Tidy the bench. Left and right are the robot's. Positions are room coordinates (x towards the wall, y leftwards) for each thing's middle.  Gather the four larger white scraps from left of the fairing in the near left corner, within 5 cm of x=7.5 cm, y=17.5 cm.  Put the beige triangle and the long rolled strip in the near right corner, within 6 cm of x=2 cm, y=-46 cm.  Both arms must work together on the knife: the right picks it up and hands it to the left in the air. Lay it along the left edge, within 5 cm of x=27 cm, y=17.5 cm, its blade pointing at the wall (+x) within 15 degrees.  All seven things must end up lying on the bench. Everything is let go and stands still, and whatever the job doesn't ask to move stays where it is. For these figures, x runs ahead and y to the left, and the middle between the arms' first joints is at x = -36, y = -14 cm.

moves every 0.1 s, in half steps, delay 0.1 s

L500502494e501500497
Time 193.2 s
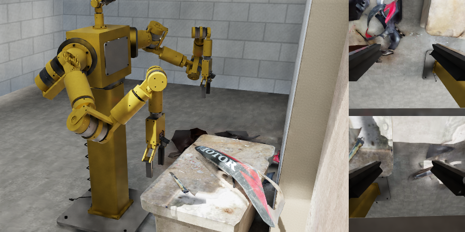C520 R482681576498600501464500407092e437628557 L545678805498600497468497405091e533632850

L505506479498502505500e503500490
R501498497 L507514459495506508500e507500478
L510520439493508511500e510500469
L515528422494510513500e512498457
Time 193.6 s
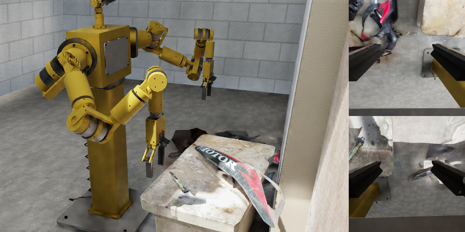C520 R482681576498600501464500407092e437628557 L546681799493600494464492407091e534632847

L521536412494512513500e514496450
L527544405493514511500e514496444
L534550405494514506500e512494438
L543558408495514504500e510492435
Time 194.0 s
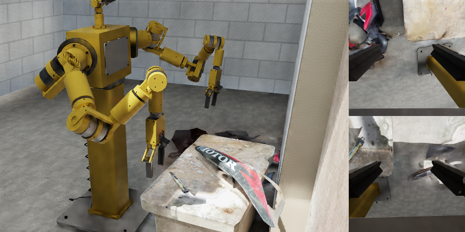C520 R482681576498600501464500407092e437628557 L551689780484598490455484412091e536632837

L553564417498514501500e510490433
L562566429501514496500e507488432
L566564442503514490500e505488432
L572562457504514488500e502486435
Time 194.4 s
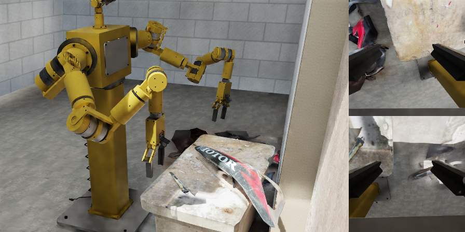C520 R482681576498600501464500407092e437628557 L562703763485598490444483419091e538630824

L574556469505514485500e502484440
L574546482507512485500e499484443
L569536492510512486500e499484449
L559526498508510487500e498486458
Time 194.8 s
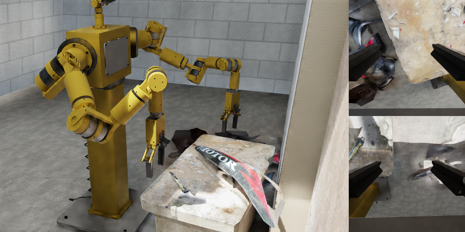C520 R482681576498600501464500407092e437628557 L577715757494600495434492426091e538628813

L545514501507508489500e499490473
L527506503504504494500e498494484
L513500502e500496494
L505498502
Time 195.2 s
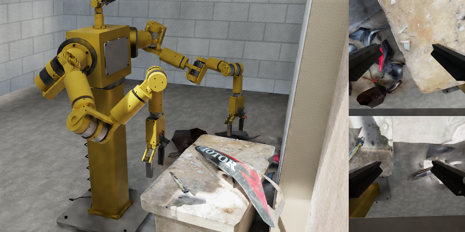C520 R482681576498600501464500407092e437628557 L585718757500600499429499430091e538626807

L503498503
L503498503
L503498503
L503498503
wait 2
L503504501500500500460
L503508501500500500460
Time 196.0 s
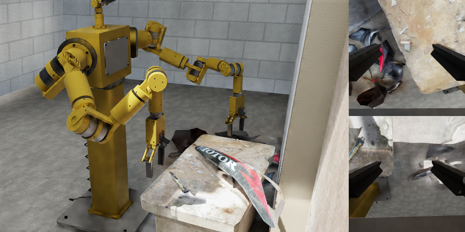C520 R482681576498600501464500407092e437628557 L585718757500600499429499429086e538626807

L501510502500500500460
L498510501500500500478
L498510501500500500494
L499508503
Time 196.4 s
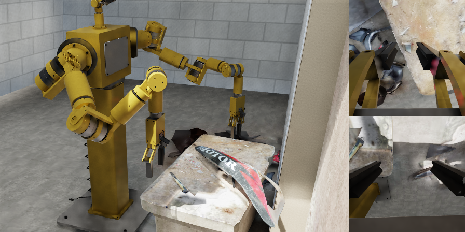C520 R482681576498600501464500407092e437628557 L586719757501600498429499429039e538626807

L499508503
L500508500
L500506500
L498506501
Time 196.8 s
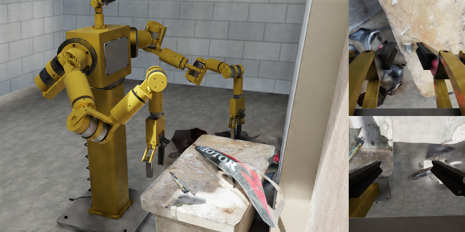C520 R482681576498600501464500407092e437628557 L586721757501600498429499429039e537626807

L499506503
L501506502
L501506502
L500506500
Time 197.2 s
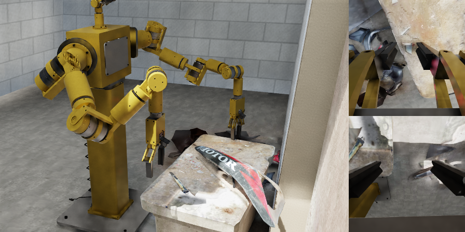C520 R482681576498600501464500407092e437628557 L586722757501600498429499429039e537627806

L498506501
L498506501502498499500
L498506501
L498506501
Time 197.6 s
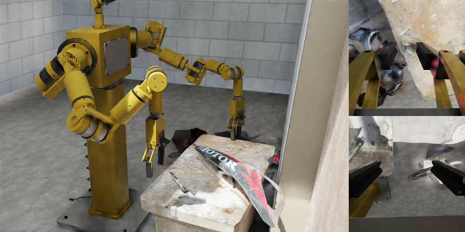C520 R482681576498600501464500407092e437628557 L586723757501600499430500429039e537627806

hold
hold
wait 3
L500500500500500500495
L500500500500500500495
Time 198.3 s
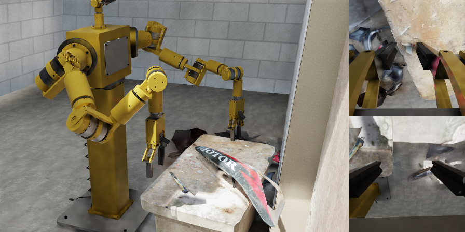C520 R482681576498600501464500407092e437628557 L586723757501600499430500429039e537627806

L500500500500500500492
L502500499500500500492
L500500500500500500492
L499500498500500500492
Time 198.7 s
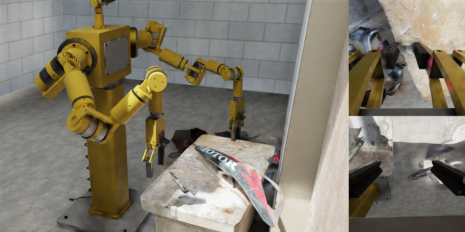C520 R482681576498600501464500407092e437628557 L586723757501600499430500429028e537627806

L500500500500500500492
L500500500500500500492
L500500500500500500492
L500500500500500500492
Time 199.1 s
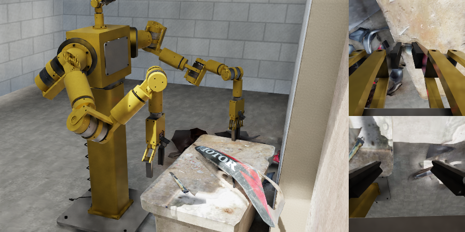C520 R482681576498600501464500407092e437628557 L585723757501600499429500429020e537627806

L502500499500500500495
L501500502500500500495
L500488500500500500506
L500476500
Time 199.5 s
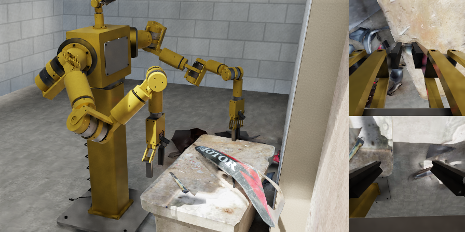C520 R482681576498600501464500407092e437628557 L585723757501600499430500429020e537627806

L500472500
L502470499
L502470499
L503480497
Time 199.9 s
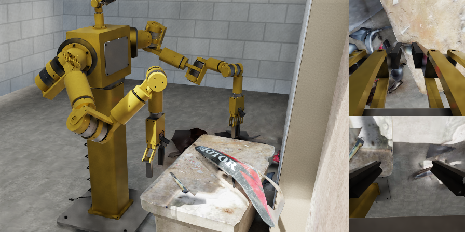C520 R482681576498600501464500407092e437628557 L585718757501600500430500429020e538626807

L503492497
L500498500
hold
hold
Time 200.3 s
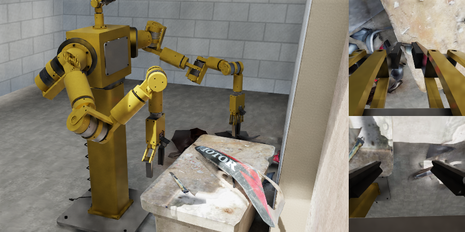C520 R482681576498600501464500407092e437628557 L586716757501600499429500429020e538625807

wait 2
Le499502504
L494500500499498498500e500504511
L485500499499494498500e502508523
L476502504499494498500e501512532
L469502507499494498500e500514542
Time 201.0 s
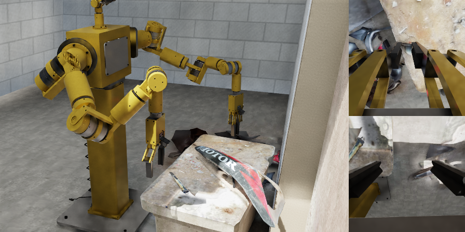C520 R482681576498600501464500407092e437628557 L584715756502600498432500427020e538626810

L457504511499492498500e501516549
L447504517499492498500e499516556
L436506523500494500500e498516558
L429508528500494500500e495512557
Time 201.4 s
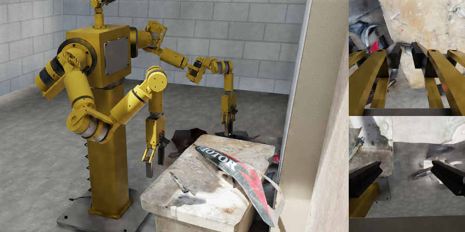C520 R482681576498600501464500407092e437628557 L574716758504600497437500423020e538629819

L424508532501494502500e495512557
L424508536501494504500e493508551
L427508535501494502500e494506547
L438506533503496501500e493504541
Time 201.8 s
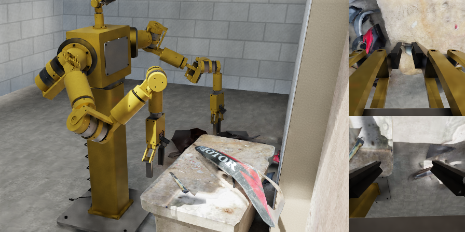C520 R482681576498600501464500407092e437628557 L558717763502600497441499419020e537631829

L453504528e495504527
L472502516501500502500e496502518
L488502509e499500509
L497502503
